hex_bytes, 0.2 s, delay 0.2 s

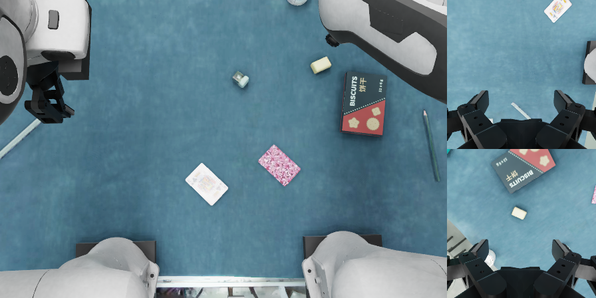R 243 647 339, -1 100 3, -63 2 -77, 85. L -225 553 188, 1 100 -2, 2 -2 -100, 85. Camera 868, 2 99 16, 100 -2 0

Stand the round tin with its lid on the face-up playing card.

5D075697B7FF801AA3003800800800800800800003
